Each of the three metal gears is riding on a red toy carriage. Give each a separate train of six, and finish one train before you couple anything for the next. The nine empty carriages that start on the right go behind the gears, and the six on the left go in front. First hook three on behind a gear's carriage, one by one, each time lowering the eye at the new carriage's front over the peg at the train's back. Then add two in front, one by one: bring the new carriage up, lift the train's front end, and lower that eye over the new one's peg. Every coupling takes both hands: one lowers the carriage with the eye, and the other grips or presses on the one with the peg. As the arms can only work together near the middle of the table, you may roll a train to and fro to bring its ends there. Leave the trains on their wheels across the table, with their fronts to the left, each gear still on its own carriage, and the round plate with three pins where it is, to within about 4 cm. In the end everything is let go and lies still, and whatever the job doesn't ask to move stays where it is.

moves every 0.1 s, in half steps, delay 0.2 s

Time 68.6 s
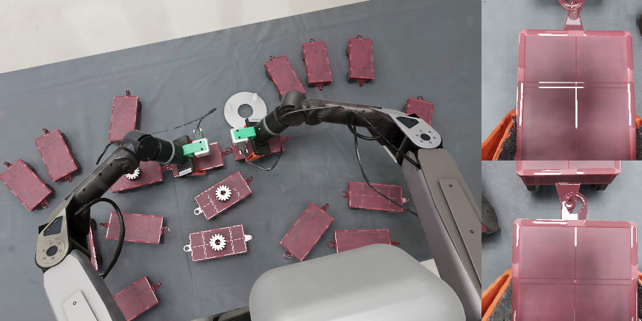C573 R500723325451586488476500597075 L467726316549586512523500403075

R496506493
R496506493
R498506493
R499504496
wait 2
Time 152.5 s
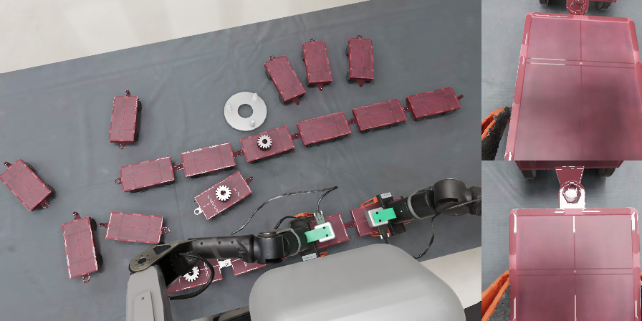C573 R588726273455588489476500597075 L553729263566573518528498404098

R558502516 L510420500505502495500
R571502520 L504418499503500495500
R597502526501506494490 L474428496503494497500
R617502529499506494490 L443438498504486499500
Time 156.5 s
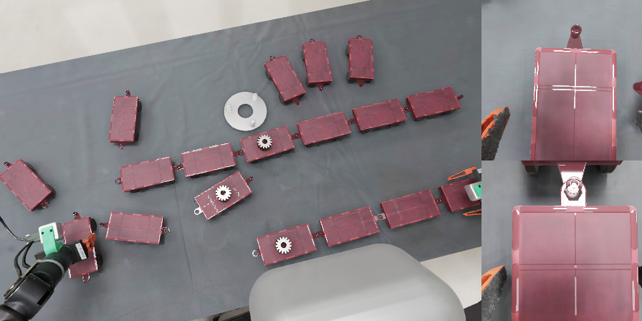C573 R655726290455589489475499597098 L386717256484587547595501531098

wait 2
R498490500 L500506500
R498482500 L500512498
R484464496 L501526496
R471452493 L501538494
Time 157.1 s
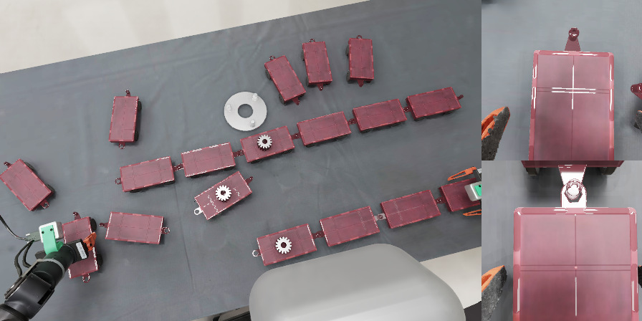C573 R655725290455589489475500597098 L386717257485587548595500530098

R435448486 L501542494
R408448479 L501542496
R380462470 L501534496498502500494
R369476470505498503500 L500526498498502500494
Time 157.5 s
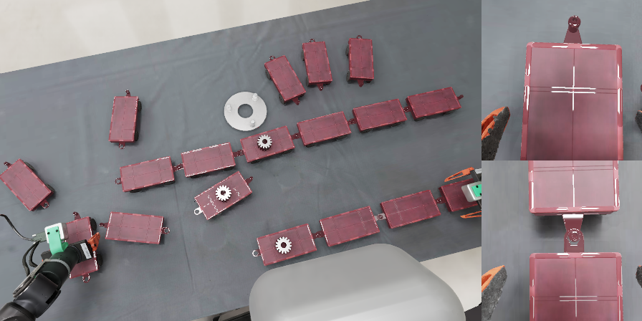C573 R645717286456589487476502597098 L386723257485586548595500530098

R363488464503496505500 L499514498500500500484
R359494463501496504500 L499508496500500500487
R352496464501494504500 L499506496500500500474
R347496462503492505500 L497506495498498500480
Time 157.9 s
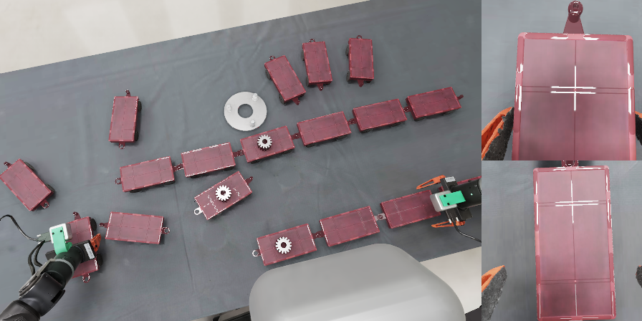C573 R621713280456589488478502598098 L386726257485586548596500529084

R345498462502490507500 L497506495498498500487
R343498459502490509500 L497504495498500500487
R339498458501490506500 L499504496498500500487
R338496454501488506500 L499504496
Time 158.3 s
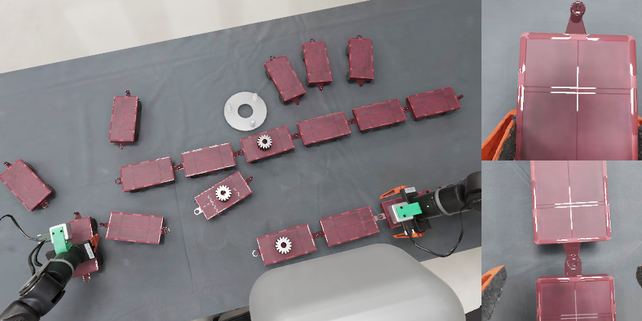C573 R594713273455589489479501598098 L386726257485586549596500529075

R336496453500488508500 L499504496
R337494451500488508500 L499504496
R335494451500488508500 L501504496
R332492448500486510500 L501504496
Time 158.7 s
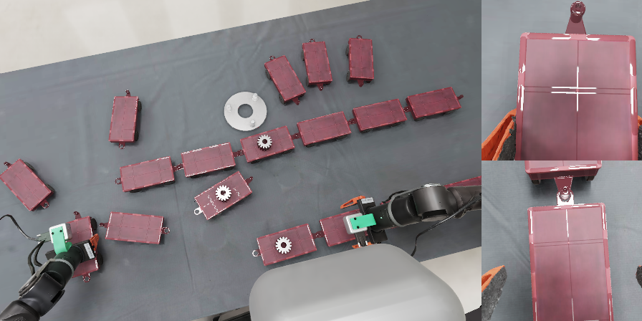C573 R570714267455589489479501598098 L386726257486586549596499529075

R335492449500486510500 L501504496
R339492450500488508500 L501504496
R366492457501490506500 L501504496
R388490460500490508500 L501502496
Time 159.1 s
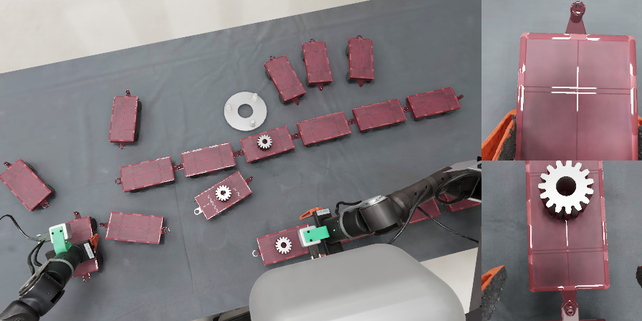C573 R539714259454588488476501597098 L386726257486586549596499529075

R430492474499494506500 L501502496
R462494487 L501502496
R483496494 L500502498
R494498499
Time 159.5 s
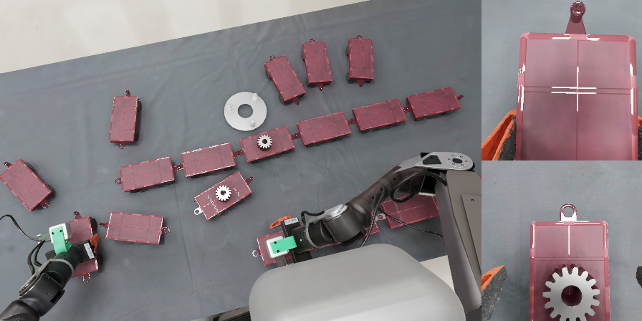C573 R522714253452586485472501596098 L386726257486586549596499529075

R496498499 L501502496
hold
hold
hold
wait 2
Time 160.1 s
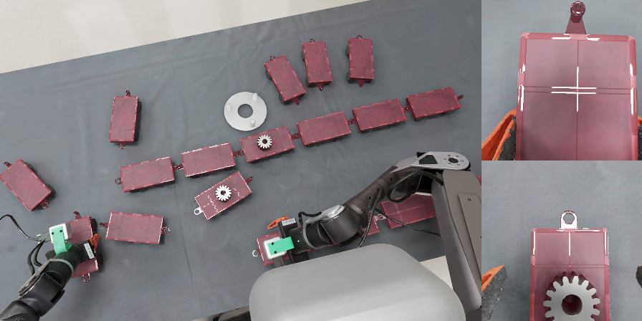C573 R521713253452586485472501596098 L386726257486586549596499529075

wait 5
L500492498
L500482498
R500510500 L500462500
R502520500 L499442506
R502532500 L495422513508502502490
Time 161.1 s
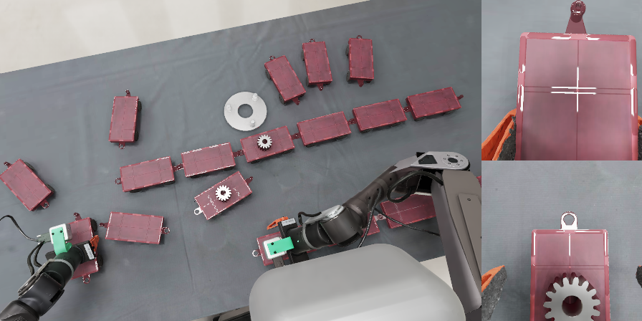C573 R520713253452586485472501596098 L387726255486588546595499530075

R505540497499502498500 L491412518509502504490
R503542495 L507420512509510504490
R505542495 L526426513509518504490
R505532495498502500494 L562446507508534502490
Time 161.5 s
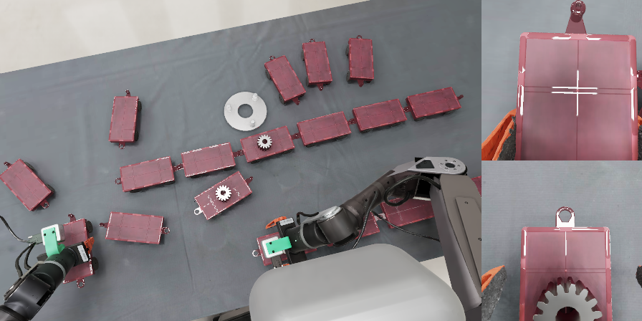C573 R520718254452587487472499596098 L388717254487589544595499530075

R505524497498502500494 L591460506510548502490
R505516497498500500484 L619472501508560500490
R504510499500500500487 L635478496508568500490
R504504499500500500475 L641482496509570498490
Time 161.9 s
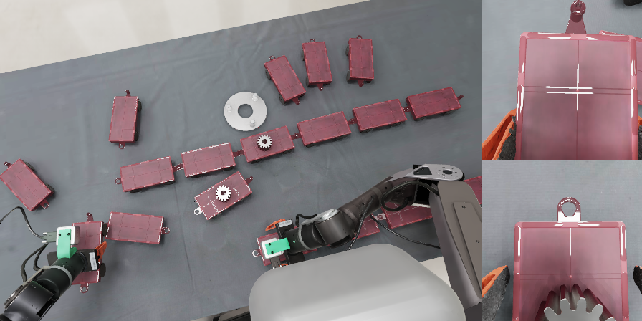C573 R520724253452587486473500596090 L402709253499588547600500503075

R504504499500500500480 L645482499509570498490
R504504501500500500488 L648484500507570496490
R504504501500500500488 L651488498507572498490
R504504501500500500488 L649500498509572498490
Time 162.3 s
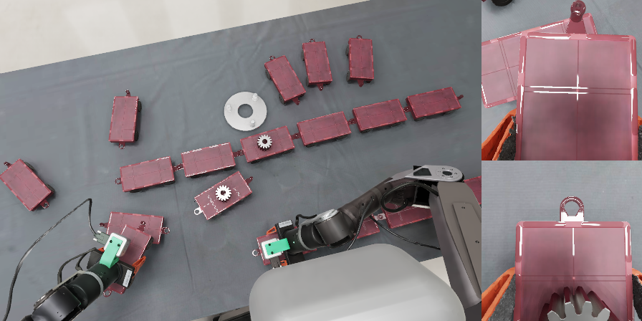C573 R520724253452587486473500596075 L430709249522588542589499455075

R504504501 L653508499509572496490
L651520498507570496490
L648526500507570496490
R502498500500500502490 L625532502507556496490
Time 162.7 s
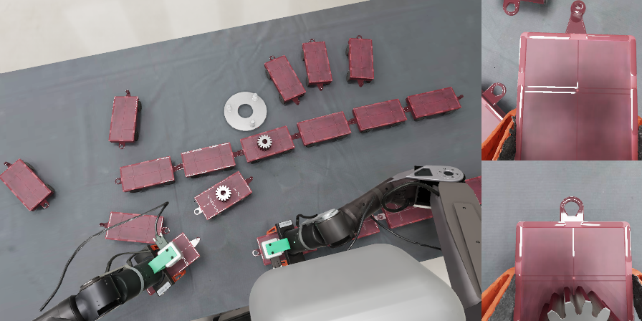C573 R520724253451586486472500596075 L458712245540588526558498418075

R502492500499500506490 L601532508507540496490
R500484500496502509490 L559532512509522498490
R500476500494502515490 L533528516509508498490
R498470500496500517490 L516518518509502498490
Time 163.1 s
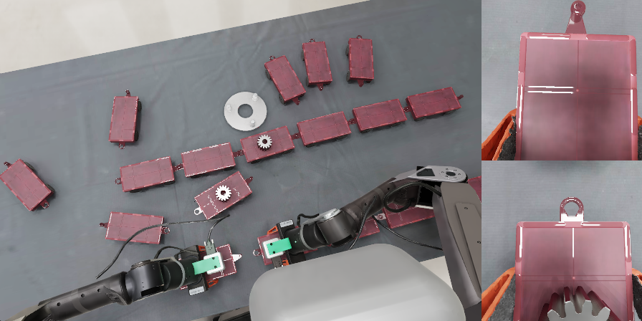C573 R520724253450586486472500596075 L478720241547588510528496404075

R499468498496500517490 L512508519509500498490
R496470499496500516490 L517496523509500498490
R496474499497498512490 L521492522506500499490
R496482499501498506490 L521492522506500499490
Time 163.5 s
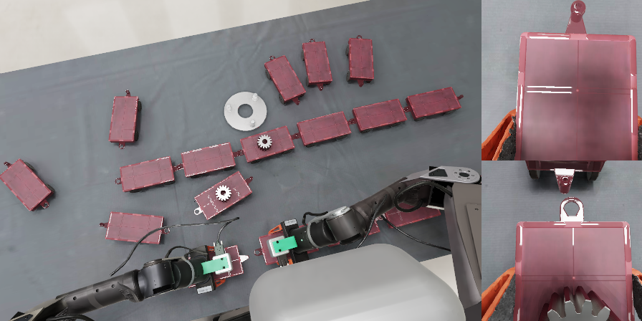C573 R521721253442580483474501597075 L483726242548587509525497403075

R494486499 L521492522508502500490
R492490498502498500490 L516492520508500500490
R490490498 L512492519506500499490
R490488498 L506492518506500499490
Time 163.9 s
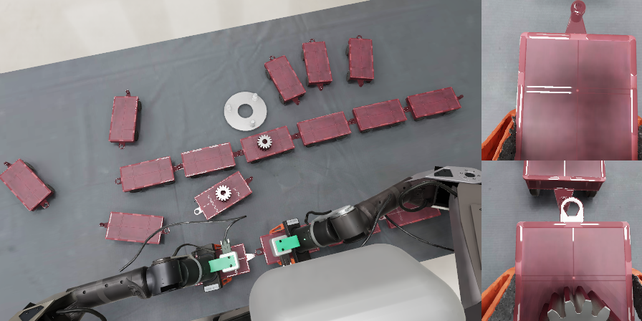C573 R522720253441579483474501597075 L487726243549587510524497403075

R489486495 L502490517506500499490
R489486495 L498492518506500499490
R489486495 L498490518506500499490
R489486495 L498490518506498499490
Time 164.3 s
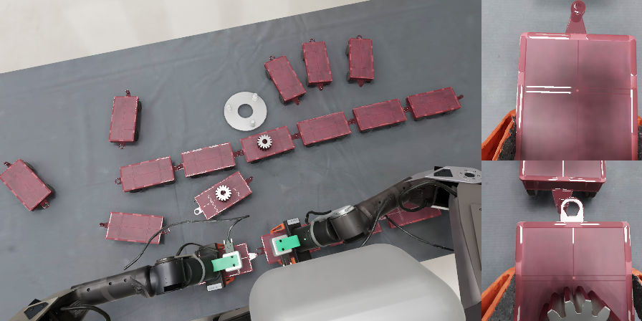C573 R522721254442580484474501597075 L489726243549587510524497403075

R491488496 L498492516506498499490
R492492498 L499494512
R494494499 L498494510
R498498500 L500494508
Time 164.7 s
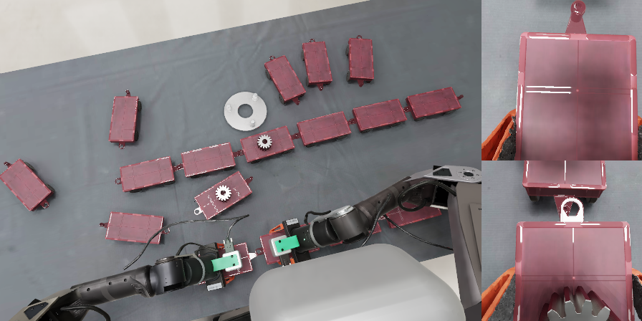C573 R521719254441579484474500596075 L489726243549587510524497403075

R500498500 L501496504
hold
hold
hold
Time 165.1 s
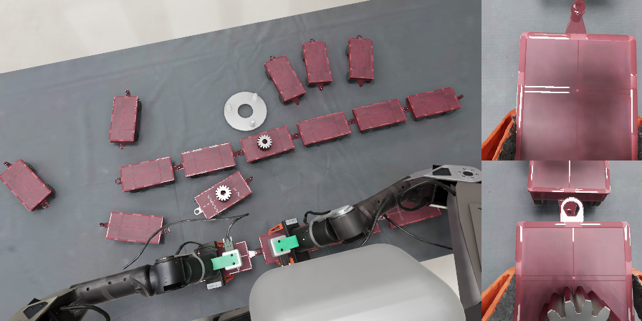C573 R521719253440579484473500596075 L489726244549587511524499403075

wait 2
L500500500
R500504500 L502500500
R500504500501500496490
R500510498500500492490
R498512500502500490490
R496510499502500492490
R496506499502500492490
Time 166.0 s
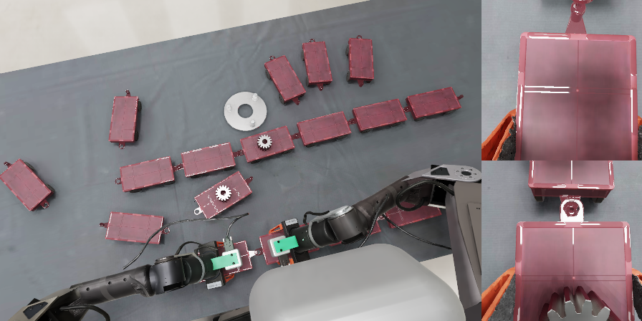C573 R521720253443580484473500596075 L489726245549587512525499403075

R498508501502500490490
R496510501502500490490
R496508501501500494490
R498506500
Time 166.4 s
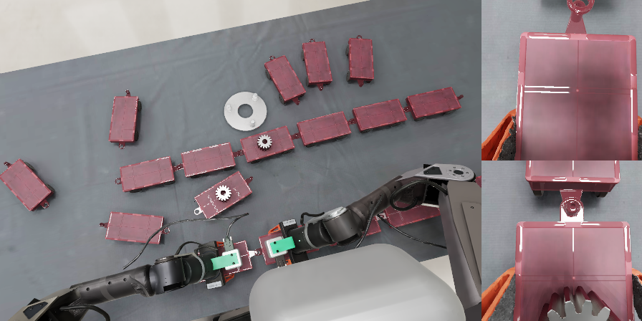C573 R521721253447584485473500596075 L489726245549587512525499403075

hold
hold
hold
hold
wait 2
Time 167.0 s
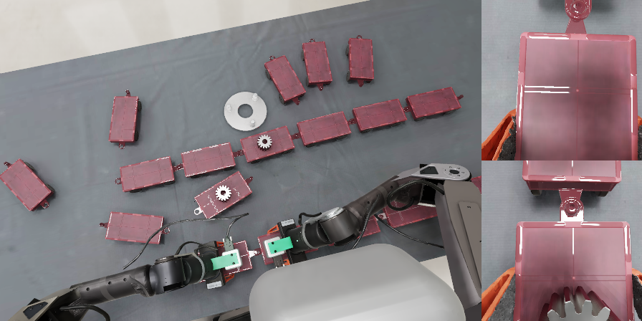C573 R520722253448584485473500596075 L489726245549587512525499403075

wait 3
R500504500501500496490 L502502500
R500508500502500492490
R498510500501500494490 L502504500
R497508497 L500506500
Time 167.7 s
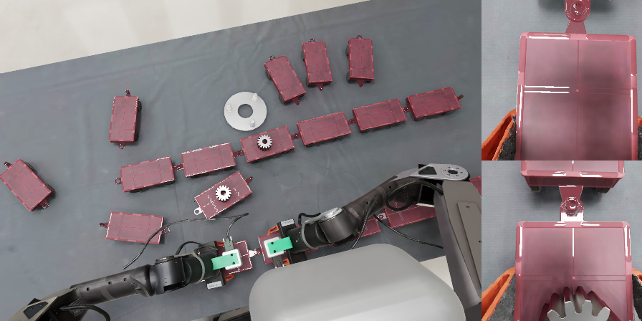C573 R521723254451586486473500596075 L489725245549587512525499403075

R499506498 L502504500
L502502500
R502500500500500498525 L502500500502502500524
R502500500500500498525 L504498501502502500524
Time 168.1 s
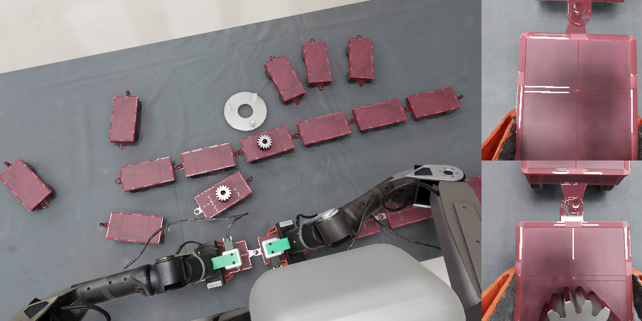C573 R520724253452587486473501596075 L488726245548587512525499403075

R500500500500500500517 L502490500500500500517
L502482500
R503502503 L496470501500498500500
R503502503 L491460502500494502500
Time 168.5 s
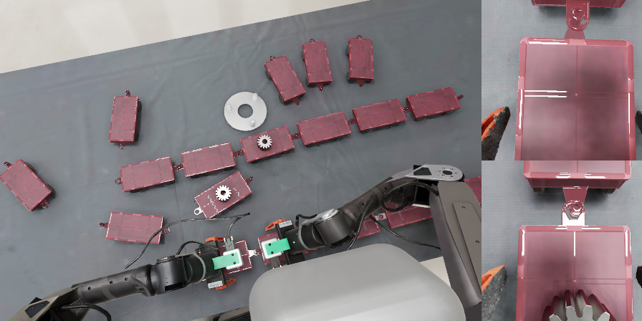C573 R520724253452587486473501596098 L489725245549586512525500403098

R501492502 L474462506499476506500
R500484502 L460468511498462508500
R480470497499500504500 L440482516498444510500
R465464493501500506500 L426492523495428511500
